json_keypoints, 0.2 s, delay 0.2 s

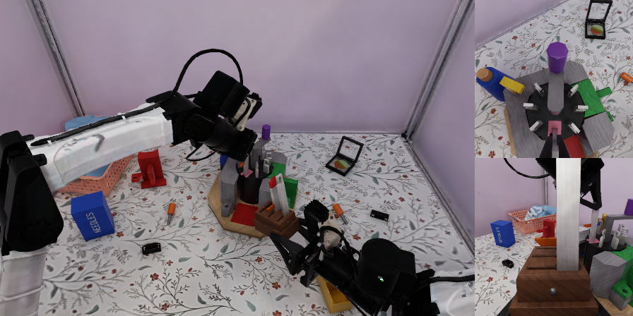R 191 -70 189, 71 70 -4, 70 -71 1, 52. L 395 6 228, 58 -41 -70, -58 -81 -1, 6. Camera -171 12 679, 76 2 -65, 2 -100 0
{"right": {"points": [105.8, -154.7, 194.5, 165.7, -44.8, 189.2, 216.4, -95.9, 189.7]}, "left": {"points": [324.9, 55.4, 312.3, 387.4, -4.4, 228.1, 402.3, 16.5, 228.3]}}

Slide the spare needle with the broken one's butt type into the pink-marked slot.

{"right": {"points": [105.8, -154.7, 194.4, 179.9, -59.0, 189.2, 202.2, -81.6, 189.5]}, "left": {"points": [325.0, 54.9, 305.6, 388.9, -3.0, 221.5, 400.9, 13.7, 221.6]}}
